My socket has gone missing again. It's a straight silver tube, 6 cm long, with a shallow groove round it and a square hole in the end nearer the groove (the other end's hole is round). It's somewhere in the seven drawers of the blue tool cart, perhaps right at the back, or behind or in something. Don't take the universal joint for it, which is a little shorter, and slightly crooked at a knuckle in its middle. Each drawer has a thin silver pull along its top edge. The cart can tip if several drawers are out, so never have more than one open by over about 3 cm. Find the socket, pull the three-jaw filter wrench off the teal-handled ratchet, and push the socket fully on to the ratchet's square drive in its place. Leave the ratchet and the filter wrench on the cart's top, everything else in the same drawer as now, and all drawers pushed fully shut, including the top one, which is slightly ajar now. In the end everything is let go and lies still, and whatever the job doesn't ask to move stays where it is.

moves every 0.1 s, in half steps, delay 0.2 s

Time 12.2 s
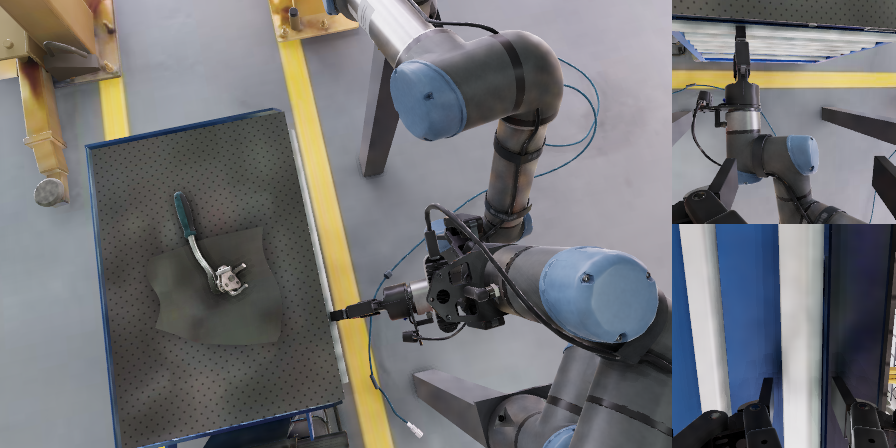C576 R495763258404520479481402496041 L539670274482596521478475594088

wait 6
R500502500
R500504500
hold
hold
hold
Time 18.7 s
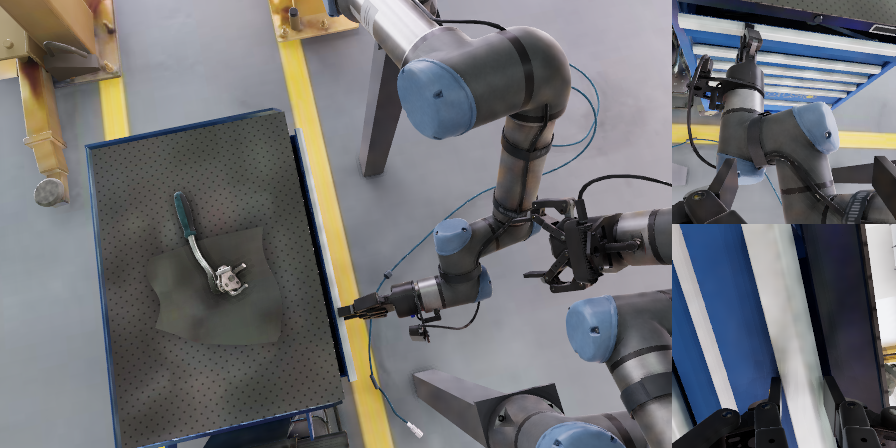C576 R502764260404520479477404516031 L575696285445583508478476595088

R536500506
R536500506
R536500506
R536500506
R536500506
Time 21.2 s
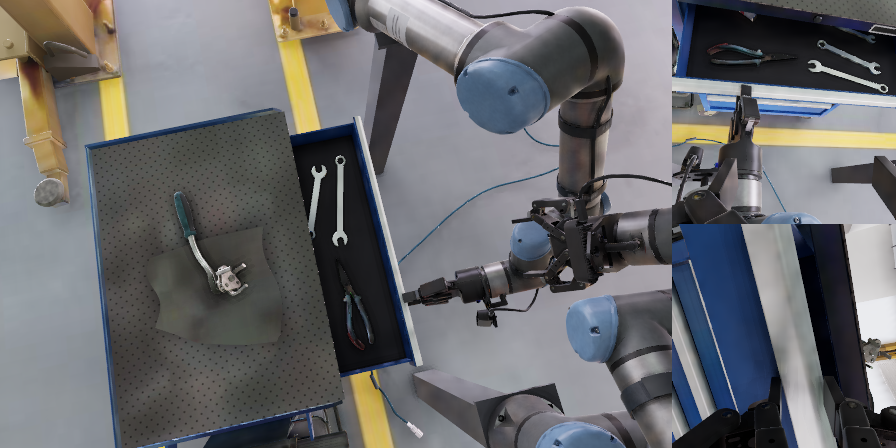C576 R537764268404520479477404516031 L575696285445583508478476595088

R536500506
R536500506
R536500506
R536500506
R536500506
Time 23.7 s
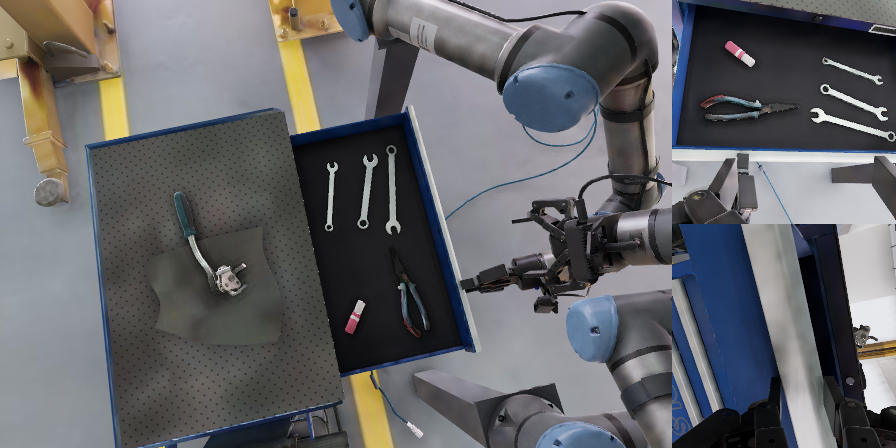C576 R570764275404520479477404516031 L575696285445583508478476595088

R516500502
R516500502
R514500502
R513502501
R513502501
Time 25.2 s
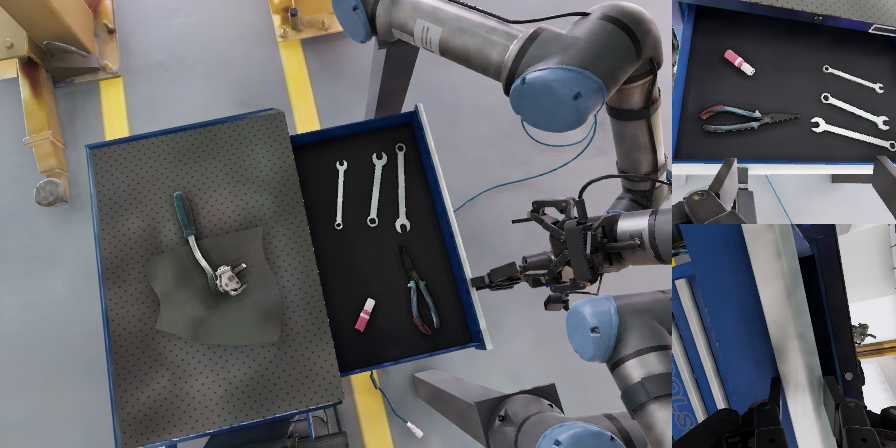C576 R575764277404520479477404516031 L575696285445583508478476595088

R509500499
R511502500
R507502499
R506502500
hold
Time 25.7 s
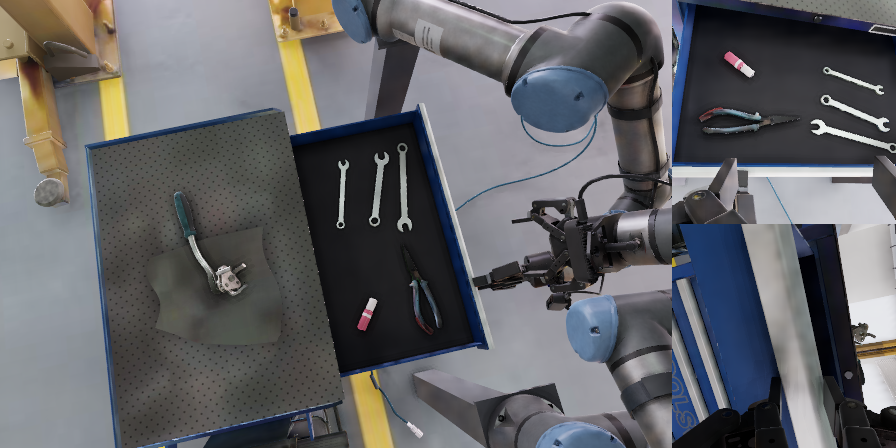C576 R576764277404520479477404516031 L575696285445583508478476595088

hold
R503502499
R503502499
R504502500
R504502500
R503502499
R503502499
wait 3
R503502499498500499511
R503502499498500499511
R503502499498500499511
hold
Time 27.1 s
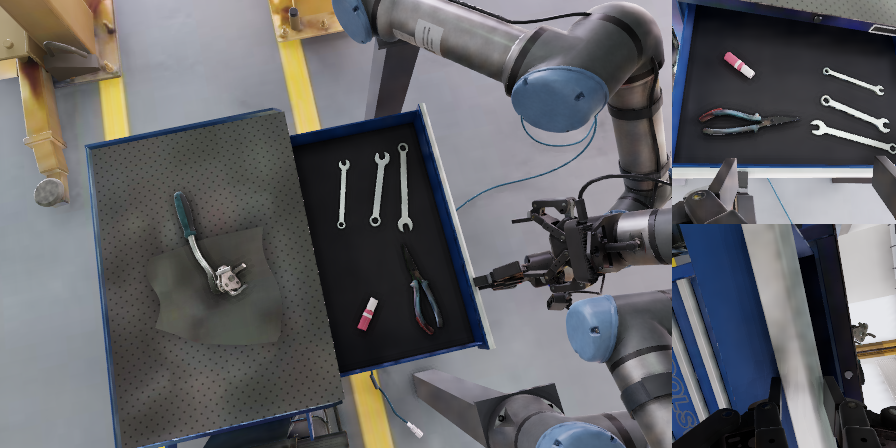C576 R577764277404520479476404517041 L575696286445583508478476595088

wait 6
R510500502514498504500
R518500503527494507500
R522504505536492508500
R519508506532492507500
R512518503518496503500
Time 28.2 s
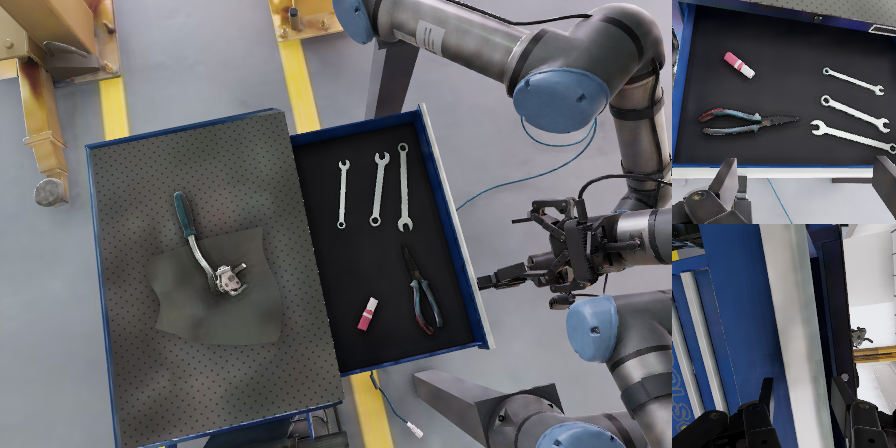C576 R579764277404520479479402504041 L575696286445583508478476595088

R506526500508498501500
R500534500
R498532499
R496520498
R493508497
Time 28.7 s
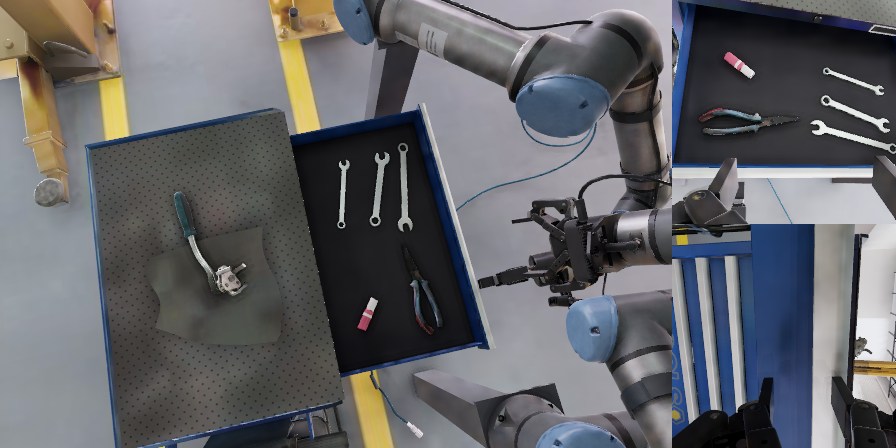C576 R581770278404520479481402495041 L575696286445583508478476595088

R490500498
R486500496
R480498496
R471496492
R464496492
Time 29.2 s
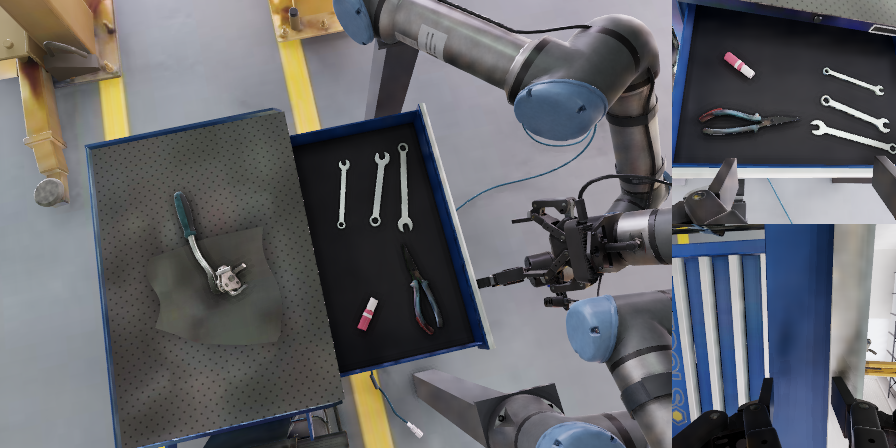C576 R579771277404520479481402495041 L575696286445583508478476595088

R465496490
R465496490
R464496492
R464496492
R474496494
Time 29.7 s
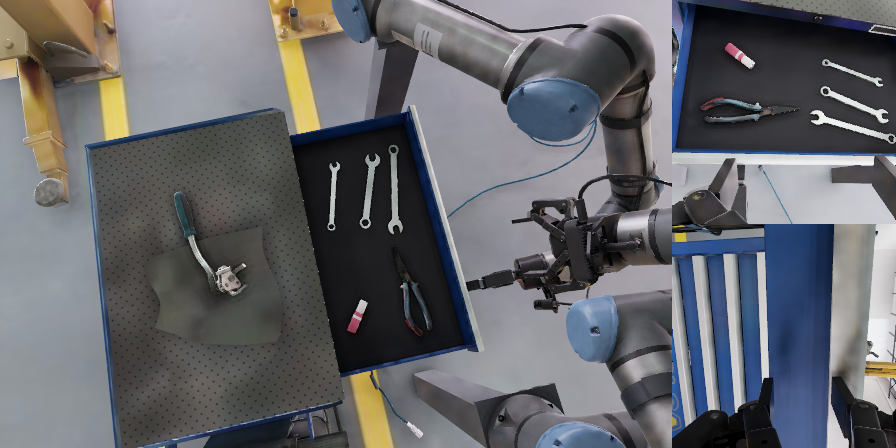C576 R572771276404520479481402495041 L575696285445583508478476595088

R473496493
R471496492
R464496492
R464496492
R465496490
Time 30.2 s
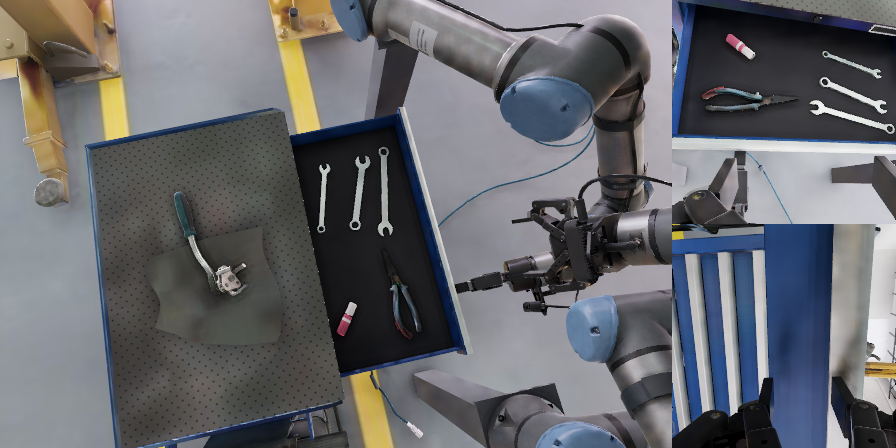C576 R565771274404520479481402495041 L575696285445583508478476595088

R464496492
R465496490
R474496494
R473496493
R472496495
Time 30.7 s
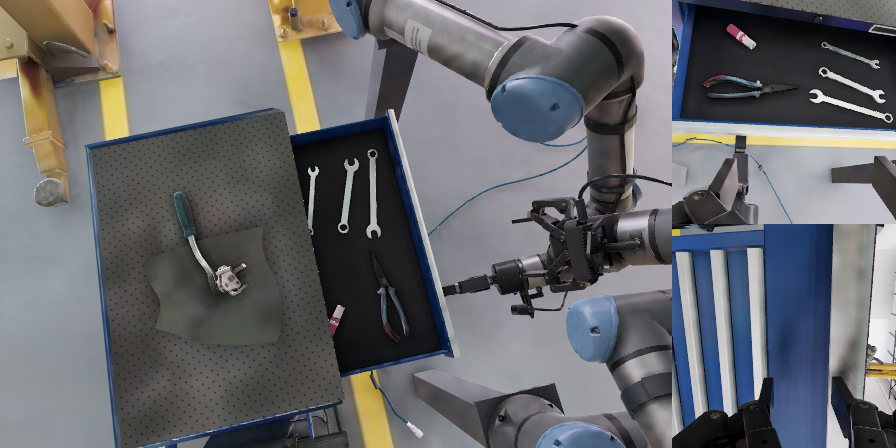C576 R558771273404520479481402495041 L575696285445583508478476595088

R464496492
R464496492
R465496490
R464496492
R464496492
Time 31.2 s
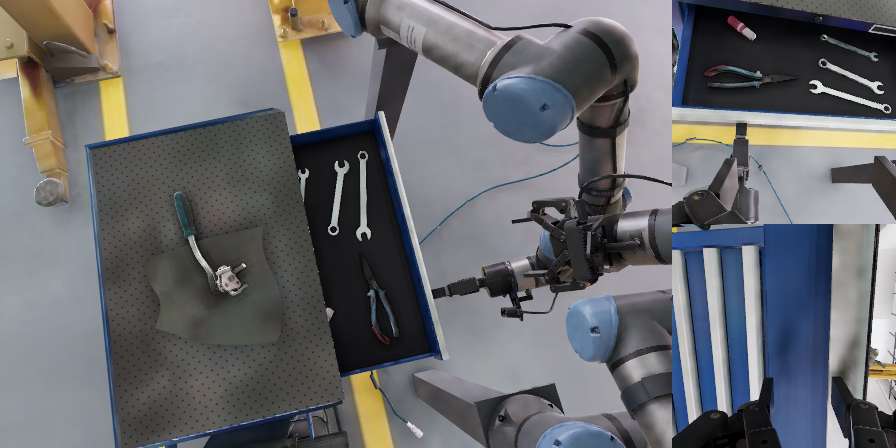C576 R552771271404520479481402495041 L575696285445583508478476595088

R473496493
R473496493
R473498493
R464496492
R464496492
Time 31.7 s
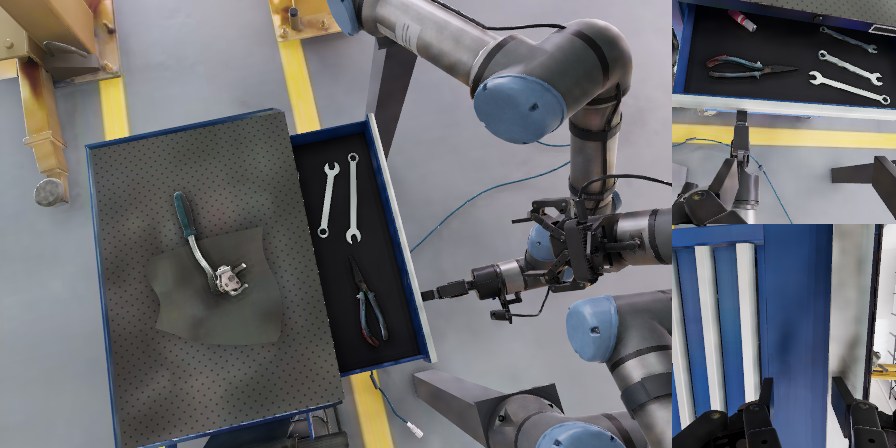C576 R546771270404520478481402495041 L575696285445583508478476595088

R464496492
R464496492
R464496492
R472496495
R472496495
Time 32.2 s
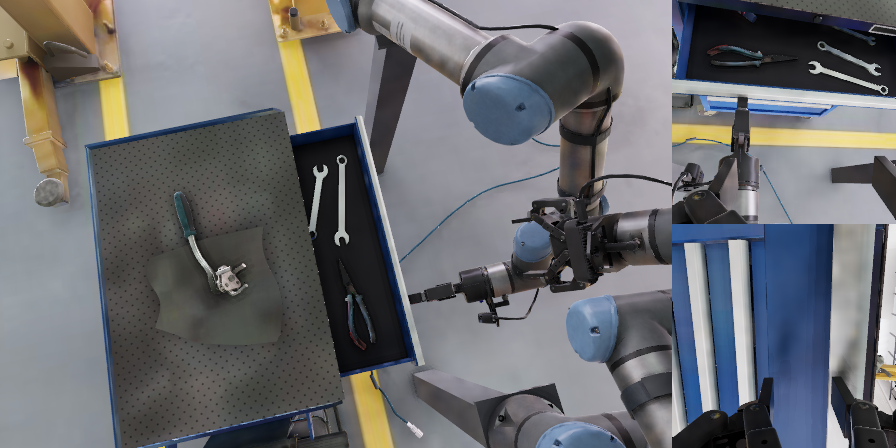C576 R539771268404520479481402495041 L575696285445583508478476595088

R472496495
R464496492
R464496492
R464496492
R464496492
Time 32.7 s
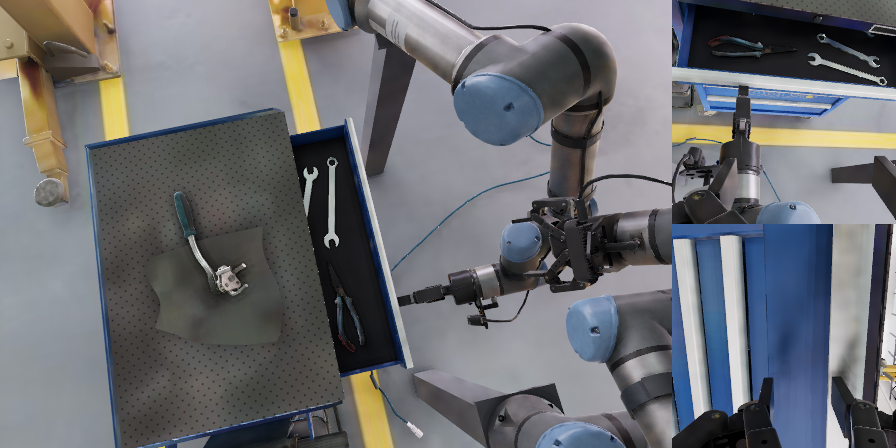C576 R532771267404520479481402495041 L575696285445583508478476595088

R464496492
R473496493
R474496494
R472496495
R464496492
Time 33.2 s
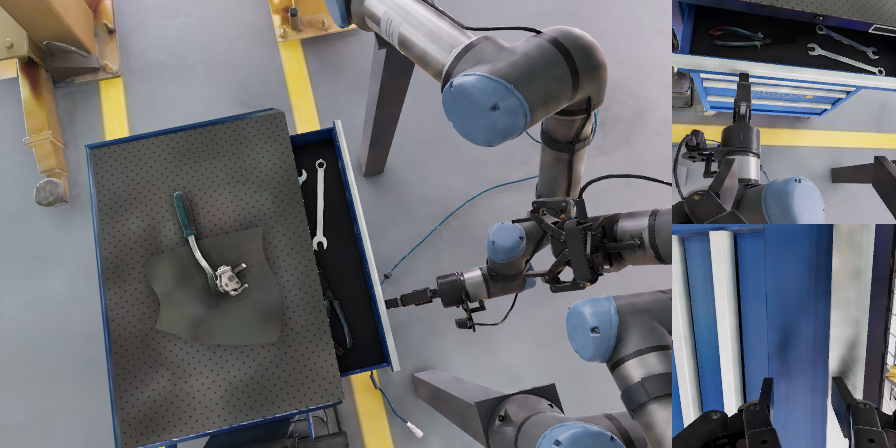C576 R526771265404520479481402495041 L575696285445583508478476595088

R462496493
R464496492
R464496494
R464496492
R473496493
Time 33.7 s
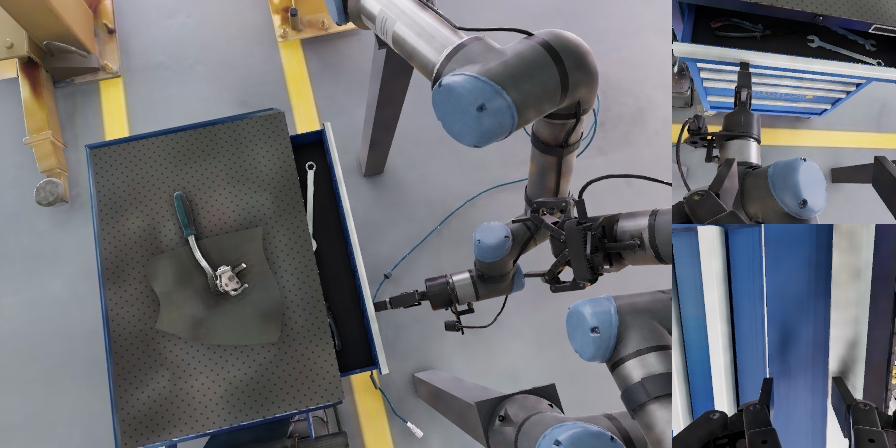C576 R519771264404520479480402495041 L575696285445583508478476595088

R474496494
R472498495
R464498494
R462498493
R464498494
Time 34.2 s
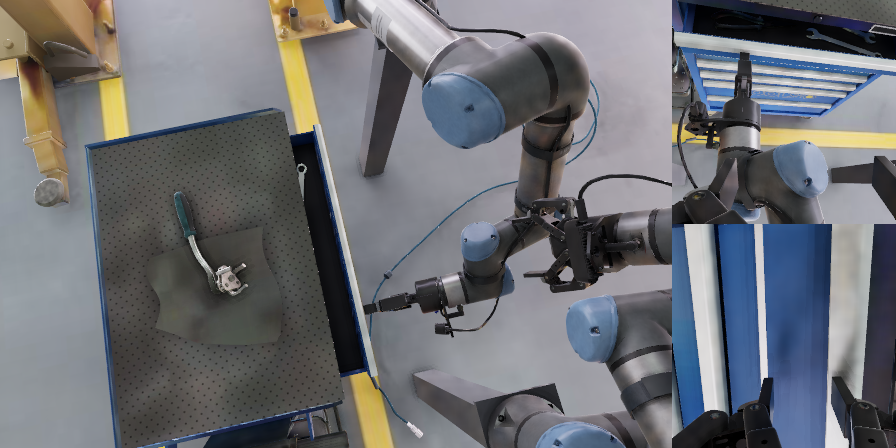C576 R513771262404520479480402496041 L575696285445583508478476595088

R464500494
R465500496
R473500497
R475500498
R476500496
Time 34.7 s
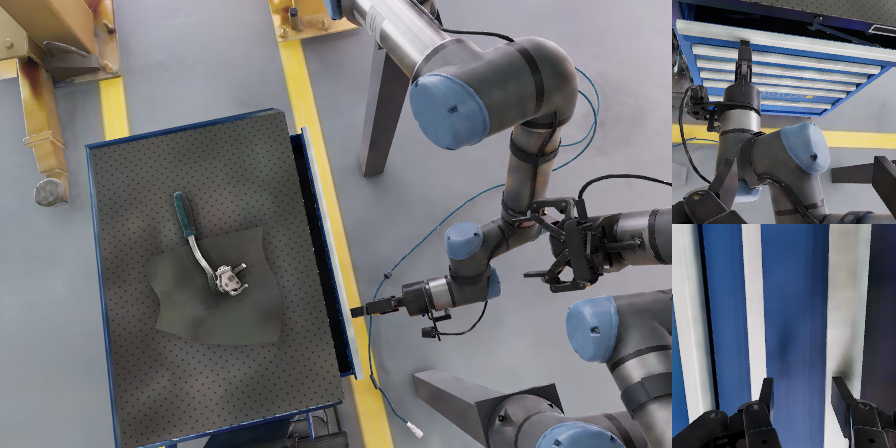C576 R506771261404520478480402496041 L575696285445583508478476595088

R471500497
R473500497
R477500499
R478500500
R481500499
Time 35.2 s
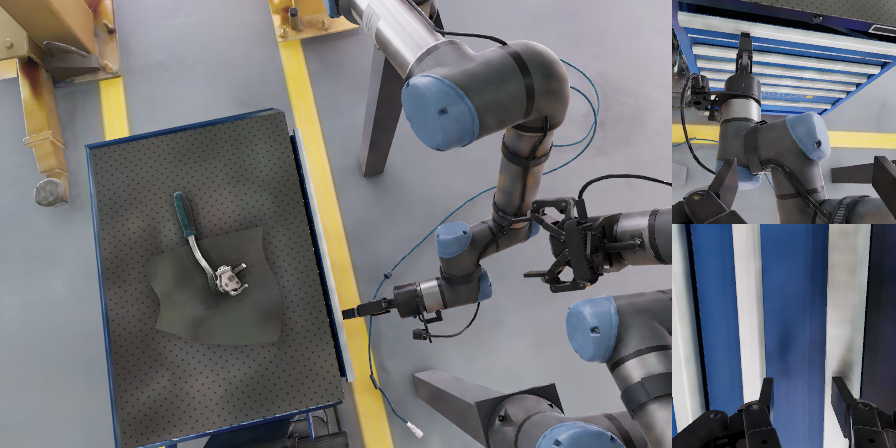C576 R501771260404520478480402496041 L575696285445583508478476595088

R481500499
R483500499
R485500500
R485500500
R487502501
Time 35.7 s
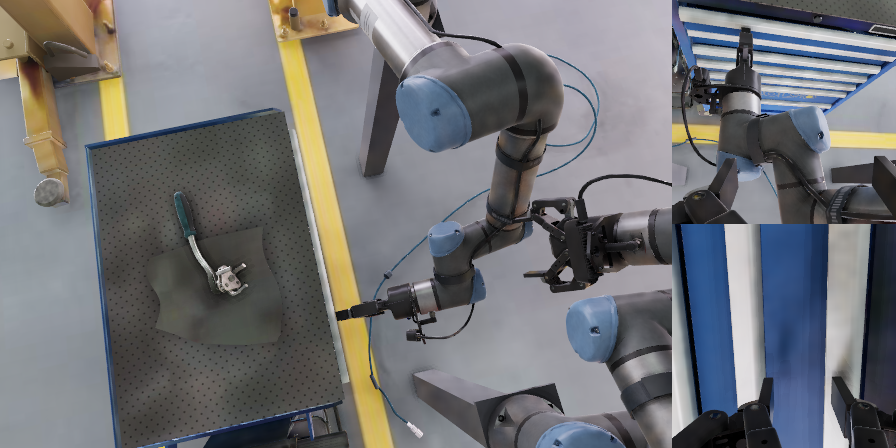C576 R498770259404520478480402496041 L575696285445583508478476595088

R487502499
R489500500
R489500500
R489498500
R489500500
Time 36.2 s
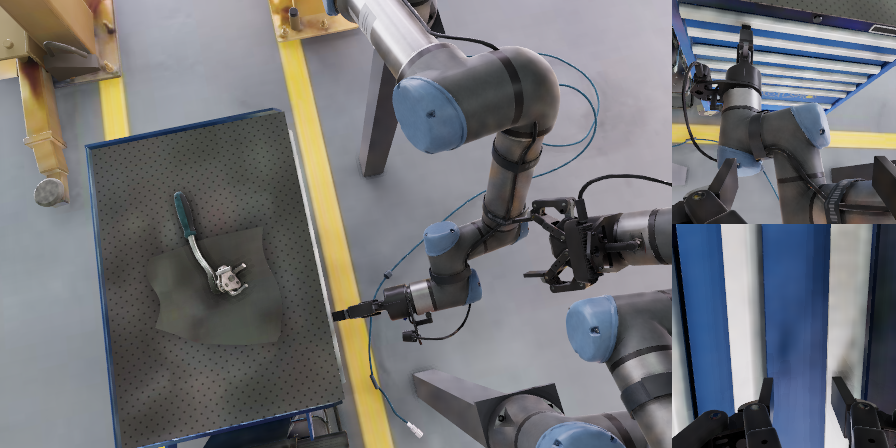C576 R496771259404520479480402495041 L575696285445583508478476595088

R489500500
R491500501
R491500501
R493500501
R493500501
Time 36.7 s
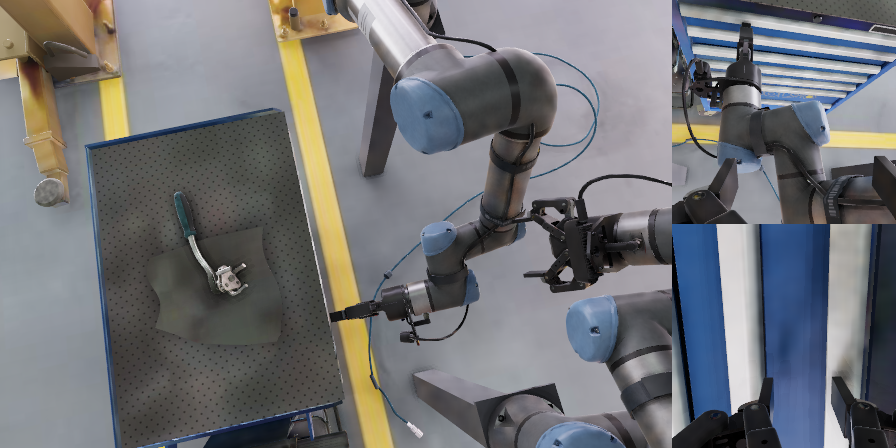C576 R495771258404520478480402496041 L575696285445583508478476595088

R493500501
R493500501
R493500501
R493500501
R491500501
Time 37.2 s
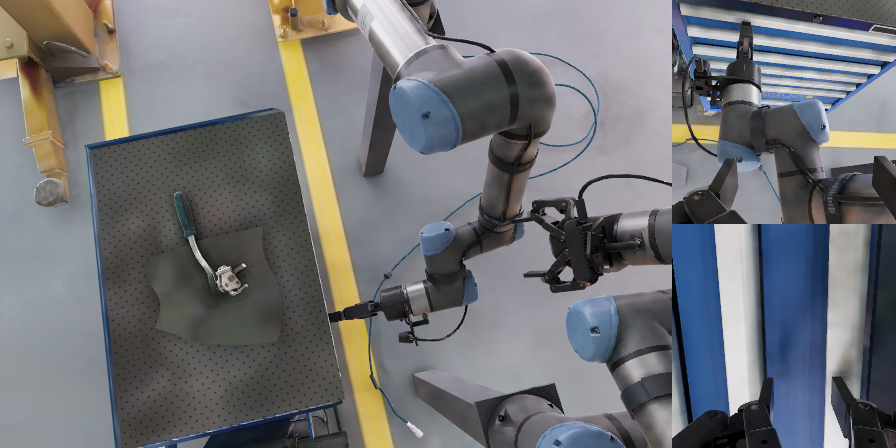C576 R495771258404520478480402496041 L575696285445583508478476595088

R491500501
R493500501
R495500502
R495500502
R495500502
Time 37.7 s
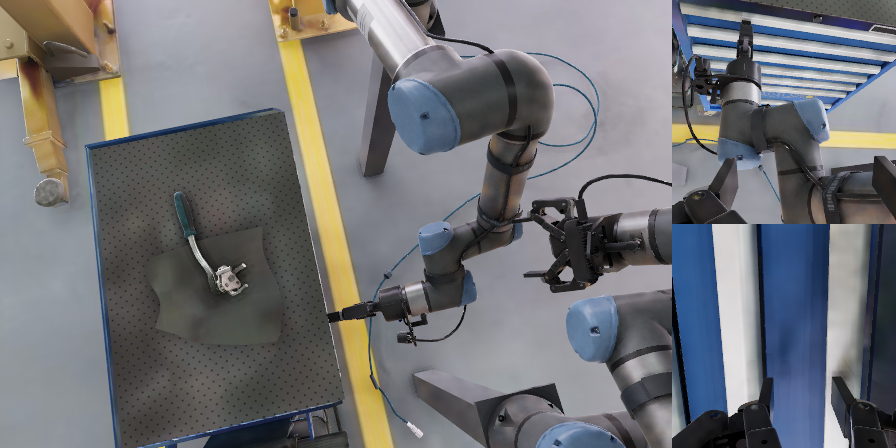C576 R494771258404520478480402496041 L575696285445583508478476595088

R495500502
R495500502
R495500502
R495500502
R495500502
R495500502
R495500502
R495500502
R495500502
R495500502
R498502504 L492508499501500498500
R503506503 L483516495500502494500
R505508504 L474522494501502492500
R507508503 L475520492501502492500
R510506502 L474520494500502494500
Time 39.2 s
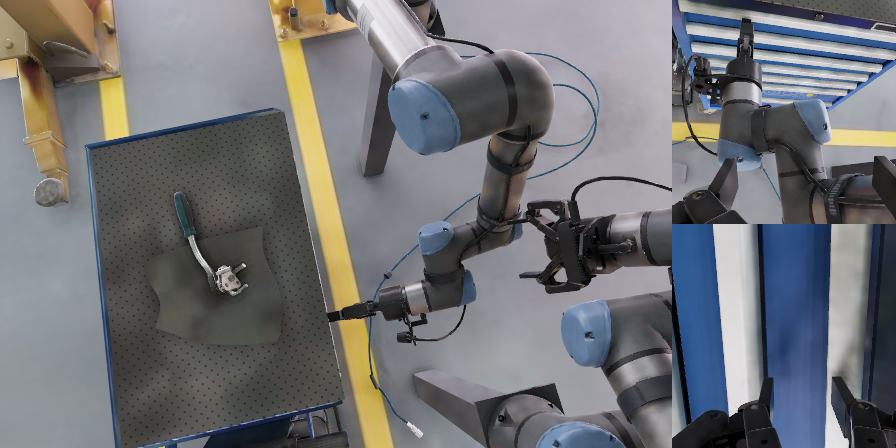C576 R494772259404520479481402495041 L572698285447585509478477595088

R510508502 L475520492500502494500
R508506501 L483514495
R505514498 L484512496502500494500
R503522493 L484512496500502494500
R502530490 L479516493500502494500
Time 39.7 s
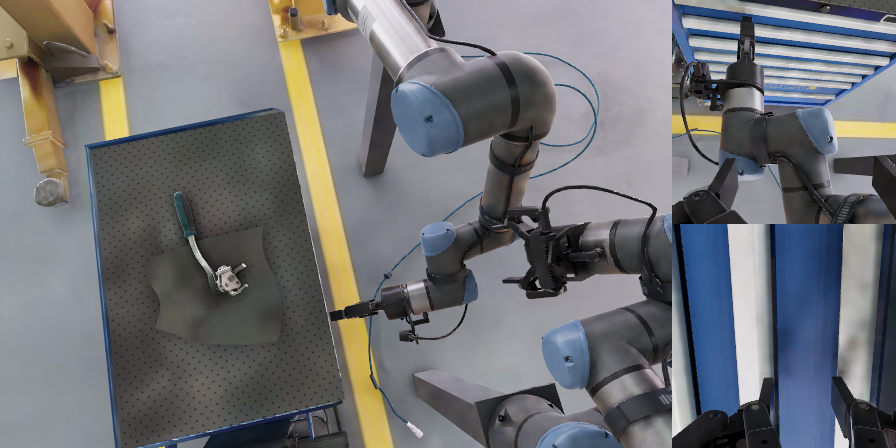C576 R495773259404520479481402495041 L568701284451587510478477595088

R501528492 L483516495500502496500
R500526494 L484514496502500496500
R500522496 L486512496500500496500
R498520495 L486512496500500496500
R498518495 L488510497
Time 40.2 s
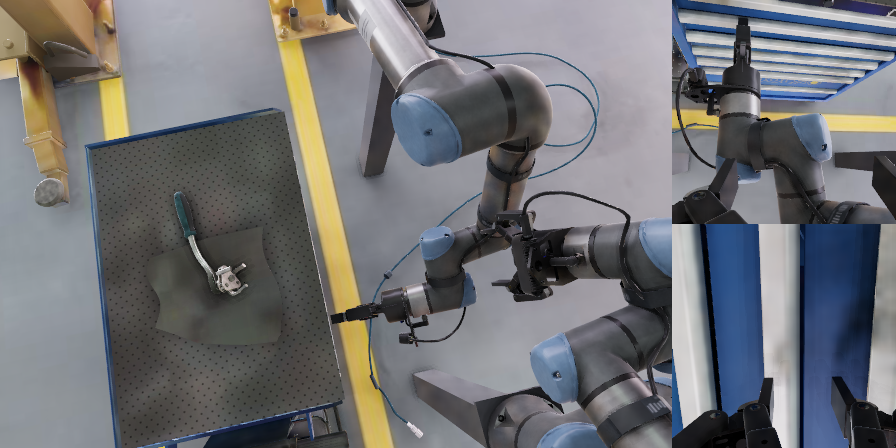C576 R496779257404520479480402495041 L564705283455589511478477595088

R498516495 L488510497502502496500
R500514496 L491508496
R500512496 L491508496
R500508496 L494506498
R494504498 L496504498
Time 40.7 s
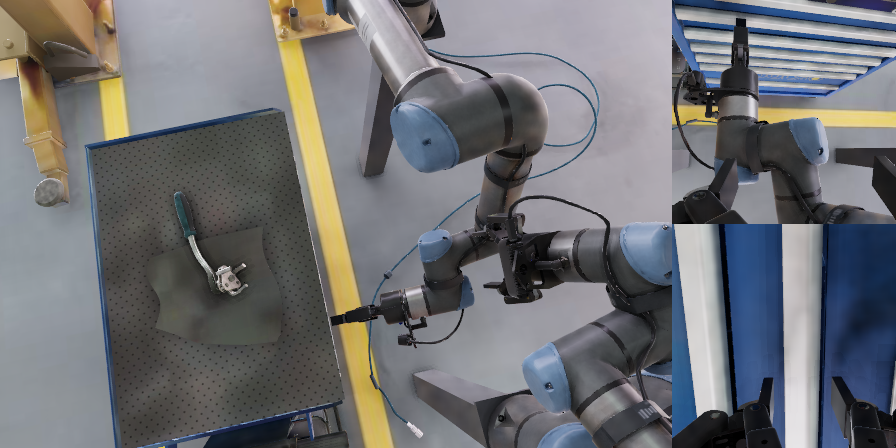C576 R496783256404520479480402495041 L561707282457590512478477595088

R492500499
R490500498
R490500498
R490500498
R492498499
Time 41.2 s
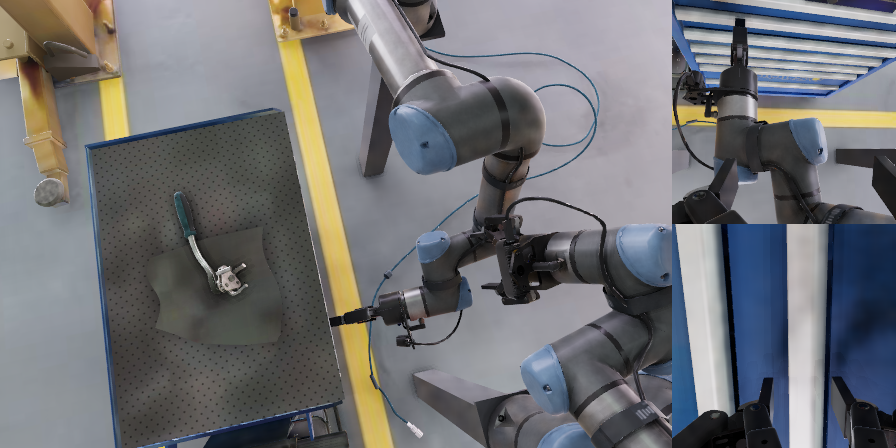C576 R495784256404520479480402495041 L561707282457590512478477595088

R494500500
R494500500
R494500500
R492498499
R492500499
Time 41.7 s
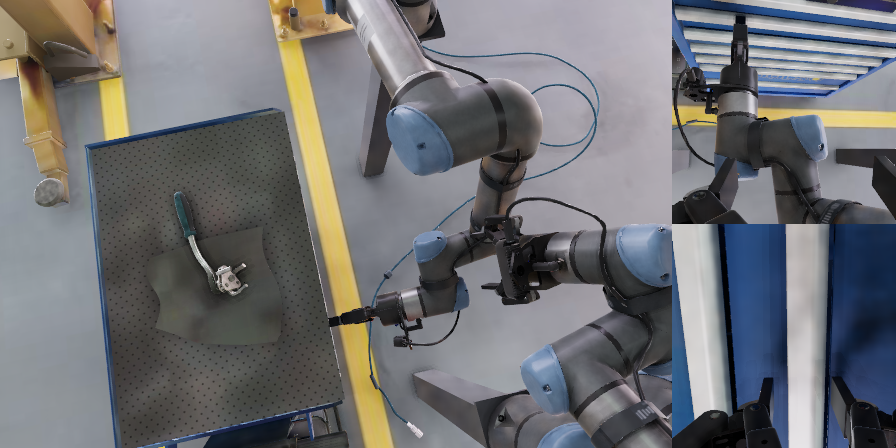C576 R493784256404520479480402495041 L561707282457590512478477595088

R492500499
R494500500
R494498498
R494500498
R494500500
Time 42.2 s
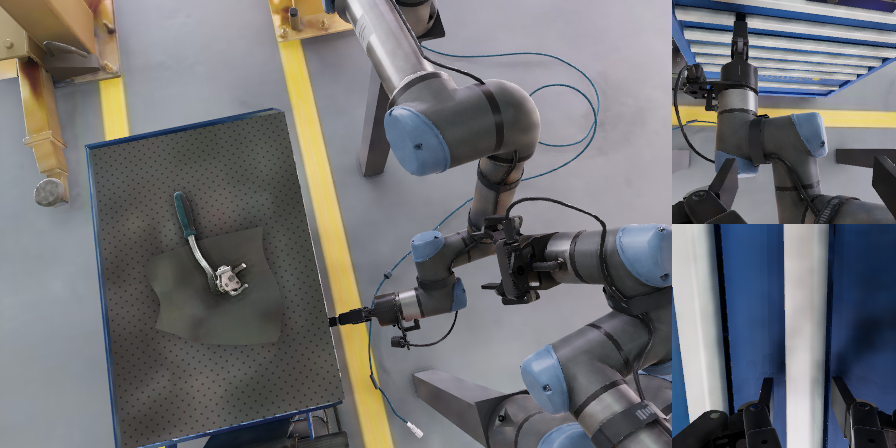C576 R492784255404520479480402495041 L561707282457590512478477595088

R494500498
hold
hold
hold
hold
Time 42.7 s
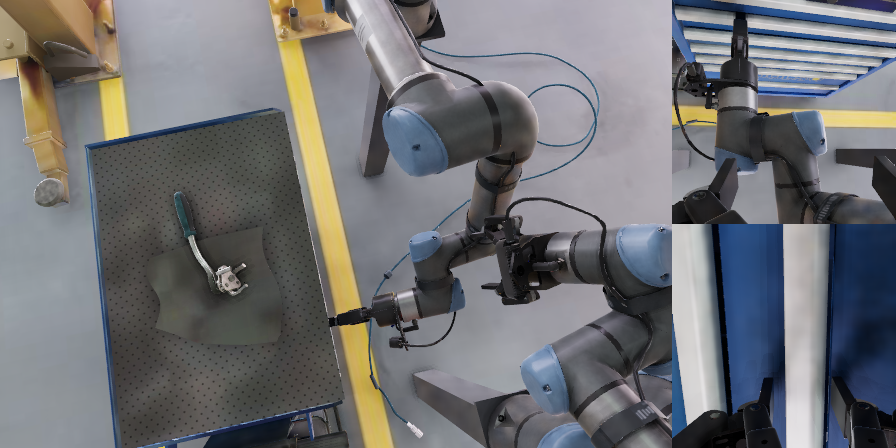C576 R491784255404520479480402495041 L561707282457590512478477595088

R500498500497502501487
R500498500494502500487
R500498500484504496487
R501498498476504495500
R499498502474506494500
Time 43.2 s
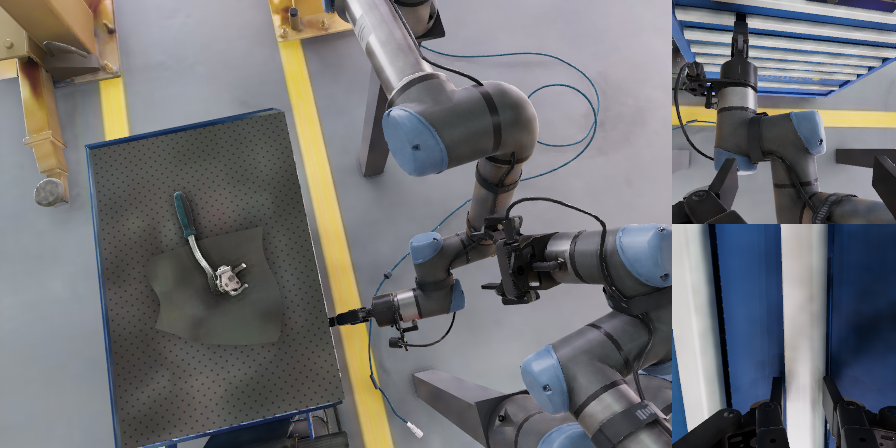C576 R491784255404520479480402499028 L561707282457590512479477595088

R499498502480504496500
R500500500484504496500
R500500500486502496500
R504500502490502498500
R506500502
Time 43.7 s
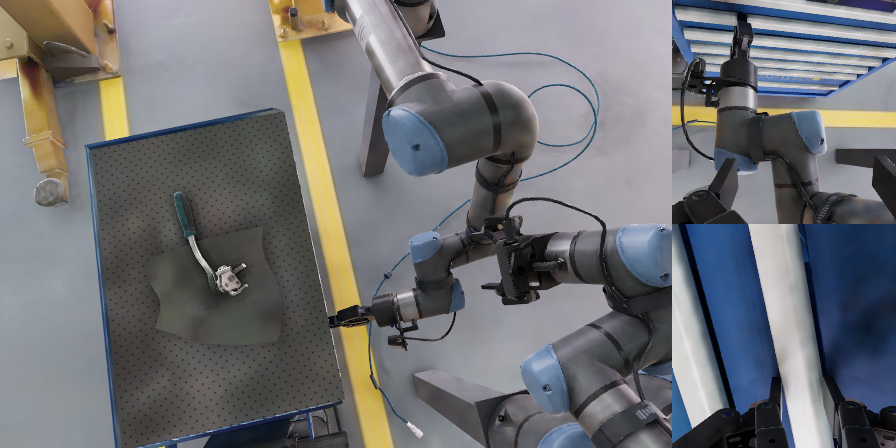C576 R491784255404520479477404515030 L561707282457590512479477595088

R517500505
R527500507
R536500508
R536500508
R536500508
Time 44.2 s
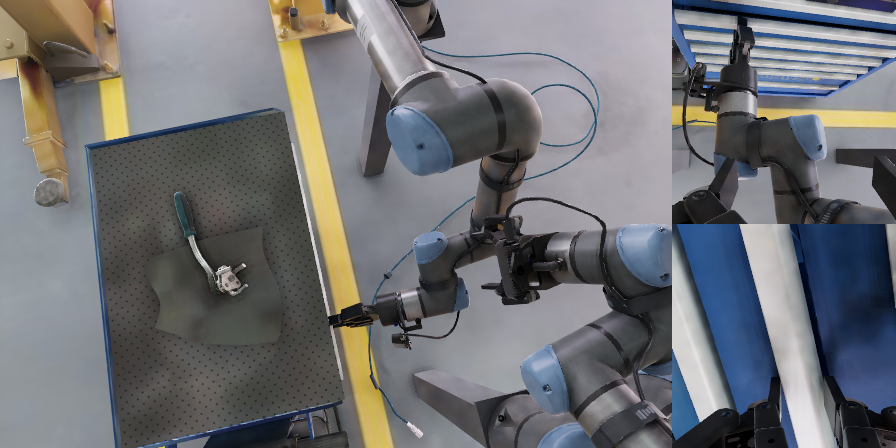C576 R495784256404519479477404517031 L561707282457590512479477595088

R534500507
R534500507
R527500507
R529500508
R530500506
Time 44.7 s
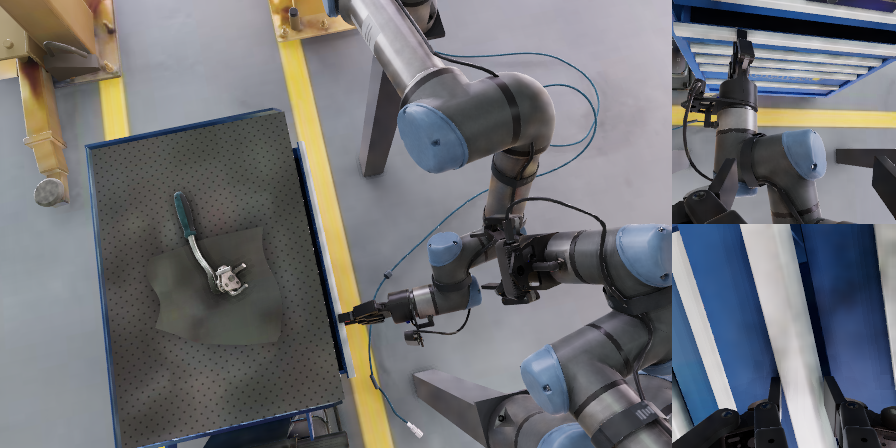C576 R502784258404519479477404517031 L561707282457590512479477595088

R536500508
R536500508
R537500509
R536500508
R536500508
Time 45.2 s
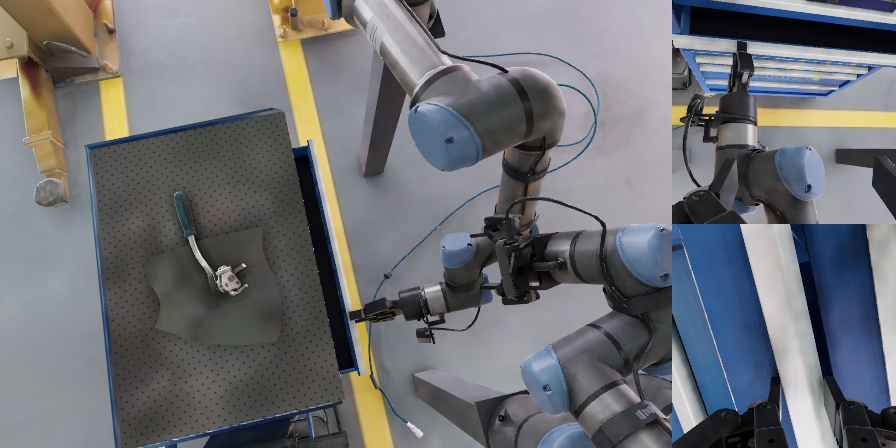C576 R508784259404519479477404517031 L561707282457590512479477595088

R527500507
R527500507
R530500506
R536500508
R536500508
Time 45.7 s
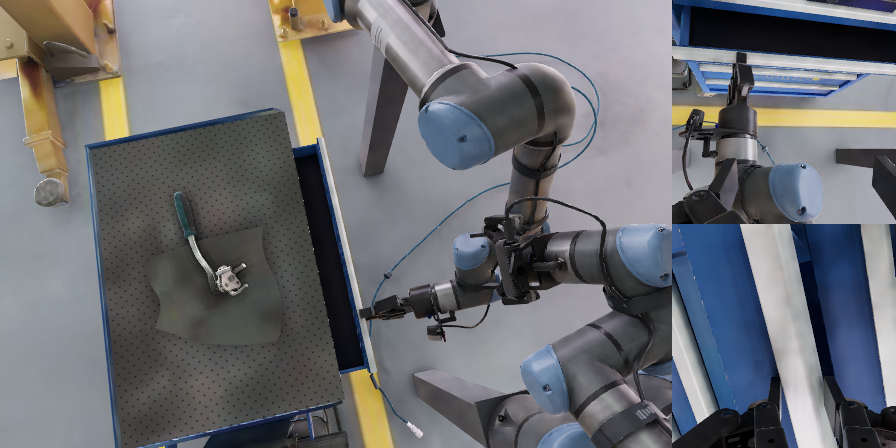C576 R514784260404519479477404517031 L561707282457590512479477595088

R537500509
R537500509
R537500509
R527500507
R527500507
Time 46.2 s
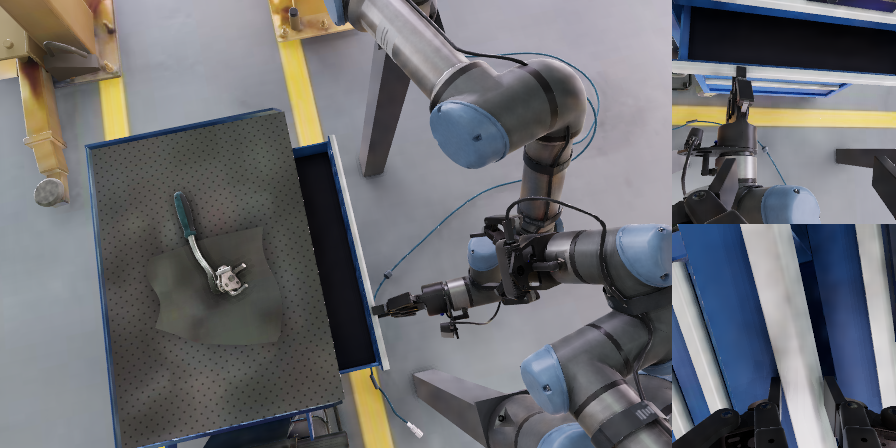C576 R522784262404519479477404517031 L561707282457590512479477595088

R528500505
R536500508
R536500508
R536500508
R536500508
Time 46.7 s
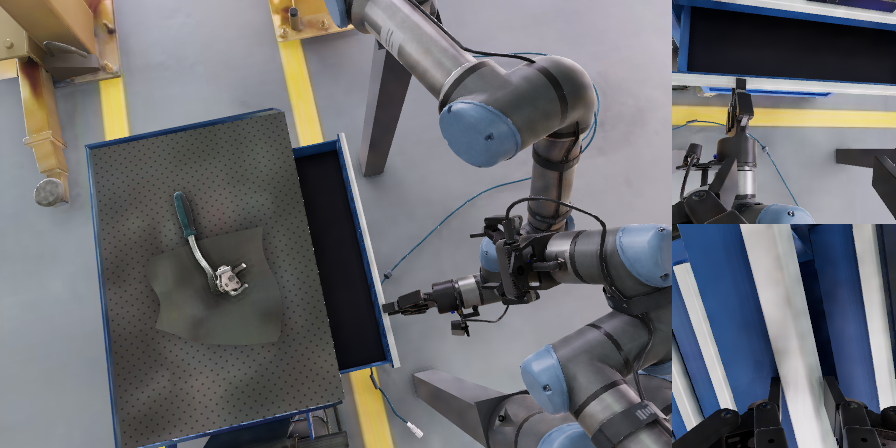C576 R528784263404519479477404517031 L561707282457590512479477595088

R536500508
R528500505
R528500505
R530500506
R536500508
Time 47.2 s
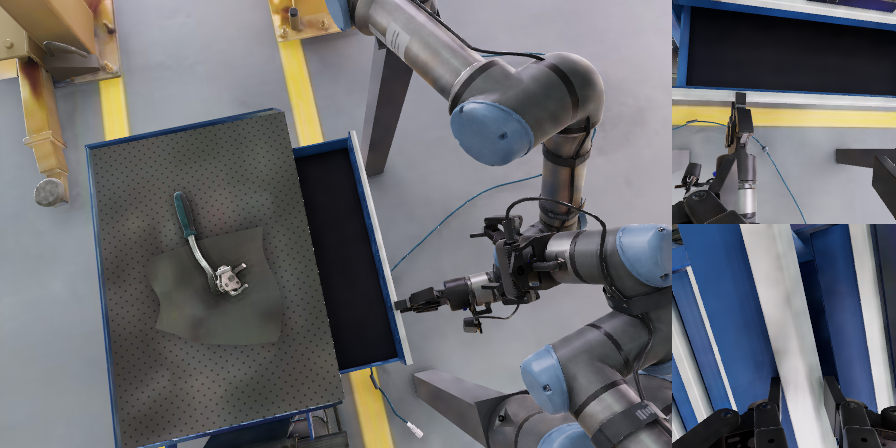C576 R534784265404519479477404517031 L561707282457590512479477595088

R536500508
R536500508
R536500508
R536500508
R528500505
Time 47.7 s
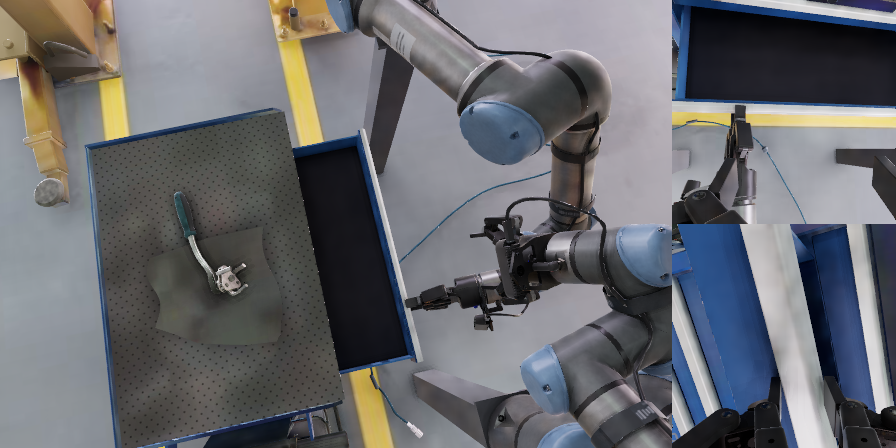C576 R542784266404519479477404517031 L561707282457590512479477595088

R530500506
R530500506
R536500508
R536500508
R536500508
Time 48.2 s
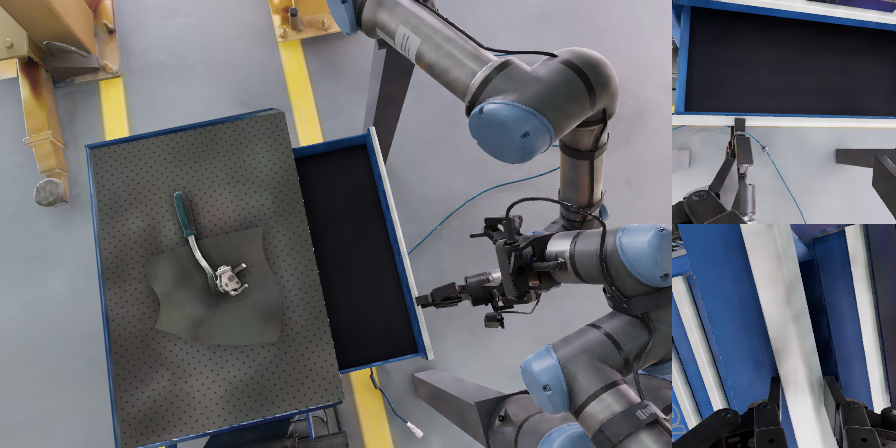C576 R548783268404519479477404517031 L561707282457590512479477595088

R536500506
R536500508
R528500505
R528500505
R530500506
